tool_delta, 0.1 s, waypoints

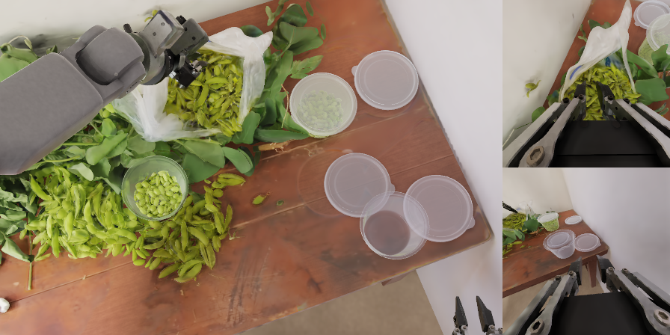R 343 1168 136, -2 49 87, 100 0 2, 31. L -87 1182 561, 38 83 41, 64 8 -76, 19. Camera 1284, 0 96 29, 100 0 0

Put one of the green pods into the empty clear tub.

R500500499500500500499 L500500515501499499499
